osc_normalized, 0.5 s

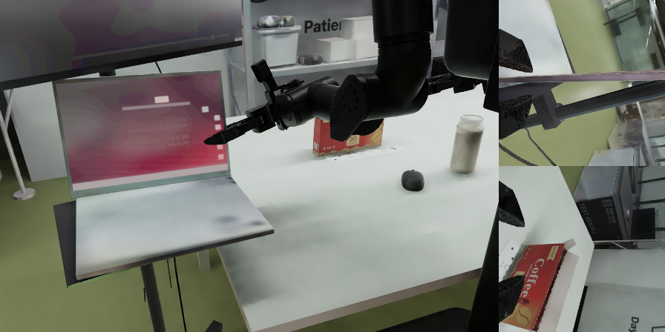R 309 -91 254, 77 54 -34, 58 -81 1, 62. L 279 487 206, -3 96 -27, 96 -5 -27, 30. Camera -593 638 542, 87 -25 -42, -30 -95 -5

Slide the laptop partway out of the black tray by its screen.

[0.000, 0.000, 0.000, 0.000, 0.000, 0.000, -0.30, -0.046, 0.003, -0.112, -0.002, -0.024, 0.039, 0.36]
